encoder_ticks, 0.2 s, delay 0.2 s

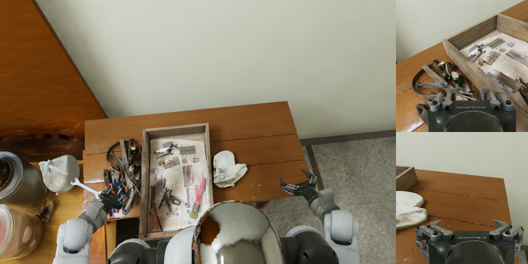R joints -120 74 72 136 19 -33 -38, 305 -346 125, 80 19 -57, 25 -97 1, 102. L joints 135 -59 -77 -133 -25 23 37, 296 331 115, 69 -33 -64, -53 -84 -14, 47. Camera -1 56 1182, 44 -3 -90, -6 -100 0
688,2887,2865,3593,2267,1672,1621,102,3579,1381,1167,531,1767,2312,2472,47

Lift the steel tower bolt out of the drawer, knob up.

688,2887,2865,3593,2267,1672,1621,102,3612,1505,1127,550,1816,2250,2541,47
